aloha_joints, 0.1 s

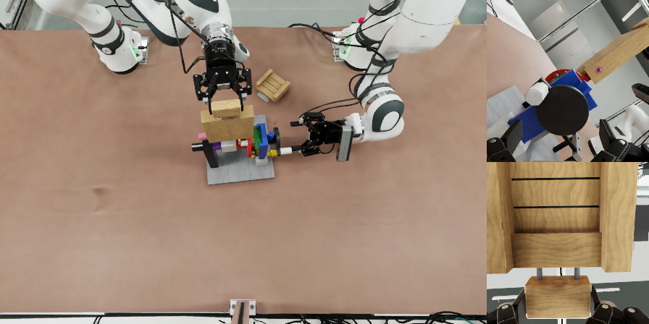R joints 36 9 25 -122 -117 115 -45, 502 -21 408, 99 13 -1, -13 99 0, 69. L joints -27 29 13 -135 -111 92 105, 462 165 169, 11 -99 0, -56 -6 83, 89. Camera 827 30 932, -34 -2 -94, 0 100 -2
[-0.475, 0.499, 0.236, -2.348, -1.934, 1.597, 1.840, 1.00, 0.624, 0.158, 0.439, -2.134, -2.051, 2.000, -0.778, 0.77]

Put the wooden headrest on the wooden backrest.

[-0.475, 0.499, 0.236, -2.348, -1.934, 1.597, 1.840, 1.00, 0.624, 0.153, 0.439, -2.135, -2.048, 2.000, -0.780, 1.00]
